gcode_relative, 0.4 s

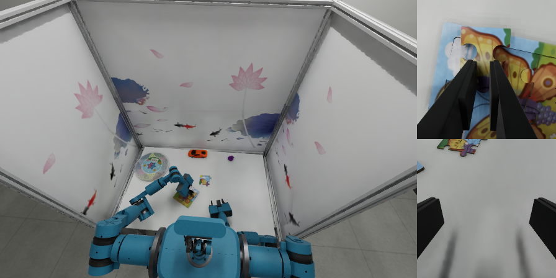R 374 -73 59, 76 19 -63, 25 -97 1, 72. L 439 127 28, -10 -36 -93, -96 29 -1, 10. Camera -83 -29 1294, 65 4 -76, 8 -100 1

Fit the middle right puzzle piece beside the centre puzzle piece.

T2 G91 G1 X7.5 Y-8.2 Z-0.3 A0.0 B0.0 C1.1 S5.7
